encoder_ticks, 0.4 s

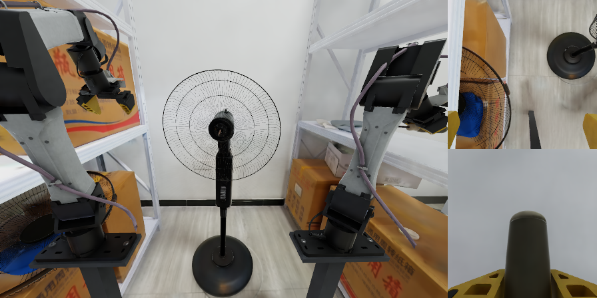R joints -54 101 102 -52 23 36, 214 -717 1023, 3 -69 -72, -99 9 -13, 28. L joints 14 77 99 -84 6 12, 275 361 1066, 47 1 -88, 1 -100 0, 94. Camera -308 -4 1127, 95 -3 -32, -3 -100 2
1433,3194,3208,1451,2313,2457,28,2204,2929,3169,1092,2118,2186,94

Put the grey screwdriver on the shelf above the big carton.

1348,3265,3289,1483,2205,2340,17,2204,2929,3169,1092,2118,2186,94
